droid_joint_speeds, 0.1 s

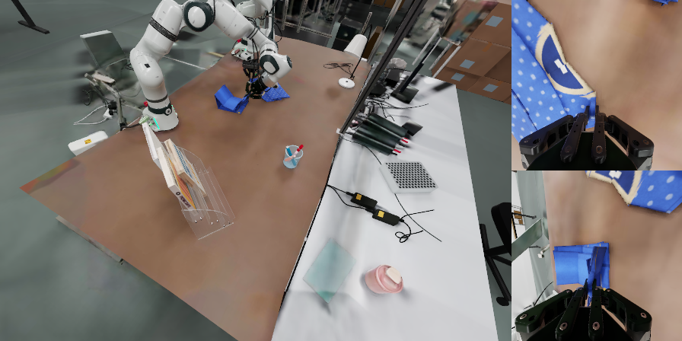R joints 58 41 -21 -91 29 90 -70, 338 -127 96, -62 -15 -77, 77 8 -63, 12. L joints -22 14 -33 -153 21 162 -5, 213 182 26, -2 0 -100, -93 -37 2, 12. Camera 857 -1154 869, -20 55 -81, 89 45 9

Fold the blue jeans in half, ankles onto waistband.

[-0.05, 0.24, 0.04, 0.11, 0.04, 0.09, -0.09, 1.00, -0.04, -0.03, 0.01, -0.19, 0.09, 0.16, 0.01, 1.00]
